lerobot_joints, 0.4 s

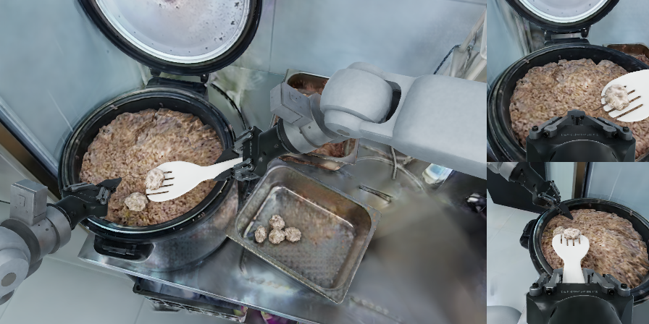R joints -118 -57 86 103 94 -23 -34, 432 76 361, 5 71 -70, 100 -5 2, 33. L joints 147 -16 -111 -134 -96 41 -12, 447 285 301, 74 -30 -60, -37 -93 0, 0. Camera 95 34 951, 51 -1 -86, -2 -100 0
{"right_j1.pos": -117.6, "right_j2.pos": -57.3, "right_j3.pos": 86.1, "right_j4.pos": 103.2, "right_j5.pos": 94.0, "right_j6.pos": -22.7, "right_j7.pos": -33.5, "right_grip.pos": 33, "left_j1.pos": 146.7, "left_j2.pos": -16.2, "left_j3.pos": -111.4, "left_j4.pos": -134.1, "left_j5.pos": -96.4, "left_j6.pos": 41.2, "left_j7.pos": -11.8, "left_grip.pos": 0}

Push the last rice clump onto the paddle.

{"right_j1.pos": -114.6, "right_j2.pos": -61.5, "right_j3.pos": 83.4, "right_j4.pos": 102.7, "right_j5.pos": 93.8, "right_j6.pos": -22.7, "right_j7.pos": -35.6, "right_grip.pos": 0, "left_j1.pos": 153.2, "left_j2.pos": -21.3, "left_j3.pos": -114.4, "left_j4.pos": -138.0, "left_j5.pos": -93.9, "left_j6.pos": 40.4, "left_j7.pos": -9.3, "left_grip.pos": 0}
